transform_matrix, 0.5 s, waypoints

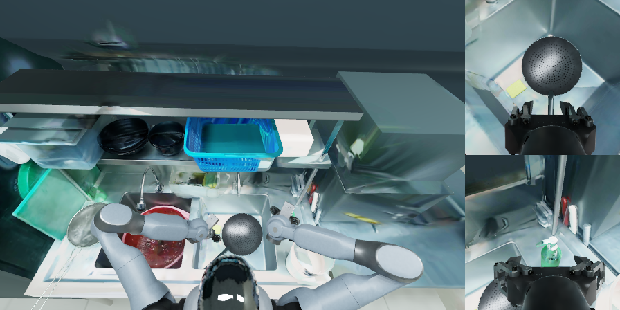R 441 -292 543, 57 -35 -74, -51 -86 0, 102. L 396 64 334, 26 -25 -93, -70 -71 0, 54. Camera -42 4 1516, 67 -1 -74, 1 -100 3
right matrix: 0.636 -0.515 0.575 0.441 -0.380 -0.857 -0.347 -0.292 0.671 0.002 -0.741 0.543; gripper: 0.102
left matrix: 0.663 -0.702 0.261 0.396 -0.656 -0.712 -0.251 0.064 0.362 -0.005 -0.932 0.334; gripper: 0.054

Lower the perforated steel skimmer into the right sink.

done
